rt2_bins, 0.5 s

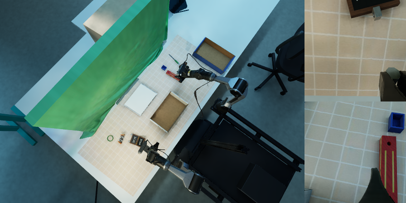R 446 -250 121, 63 13 -77, 22 -97 2, 40. L 238 335 112, 8 -4 -100, 10 -99 4, 14. Camera 319 238 1218, 13 -16 -98, -78 -63 0

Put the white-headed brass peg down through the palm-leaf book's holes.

0 130 117 88 129 148 112 98 127 129 92 126 168 136 255
